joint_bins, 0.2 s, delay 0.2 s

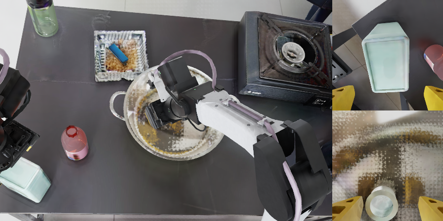R joints 26 112 71 -29 0 0, 383 -107 30, 32 16 -93, 45 -89 0, 55. L joints -22 79 75 -87 1 -79, 199 217 186, -1 0 -100, 84 -54 0, 72. Camera 8 24 861, 41 -15 -90, -5 -99 14

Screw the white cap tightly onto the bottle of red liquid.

129 131 129 127 128 128 149 128 128 128 128 128 128 197
